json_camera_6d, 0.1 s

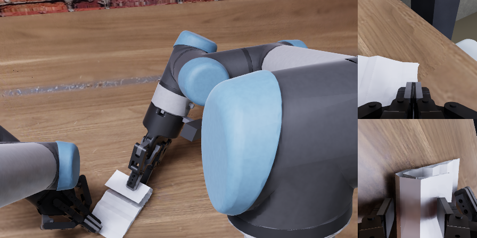R -79 118 960, -39 89 23, -34 9 -93, 40. L -166 199 920, 72 65 24, -48 71 -51, 1. Camera 888, 0 -58 -81
{"right": {"position": [-0.079, 0.118, 0.960], "rotation": [0.853, 0.447, -0.268, -0.343, 0.093, -0.935], "gripper": 0.040}, "left": {"position": [-0.166, 0.199, 0.920], "rotation": [0.504, -0.258, -0.824, -0.476, 0.713, -0.514], "gripper": 0.001}}

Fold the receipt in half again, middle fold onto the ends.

{"right": {"position": [-0.078, 0.118, 0.960], "rotation": [0.852, 0.450, -0.268, -0.345, 0.095, -0.934], "gripper": 0.040}, "left": {"position": [-0.166, 0.200, 0.920], "rotation": [0.506, -0.258, -0.823, -0.476, 0.712, -0.516], "gripper": 0.000}}
